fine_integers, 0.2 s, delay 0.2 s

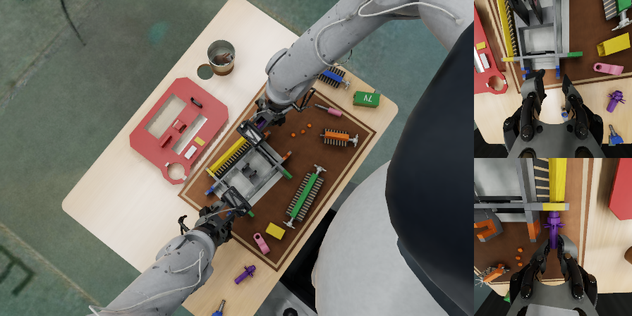R 339 -176 30, 3 25 -97, 99 -13 0, 14. L 270 93 75, 2 -54 -84, -98 17 -14, 30. Camera 224 105 1109, 10 -14 -98, -80 -60 0
33880,-17606,3025,-22211,-19506,-2828,1388,27029,9325,7531,17148,-21273,6447,2977

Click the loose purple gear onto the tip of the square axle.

34292,-17278,3153,-22118,-19385,-2775,0,23197,12916,6792,17426,-21675,6801,2976
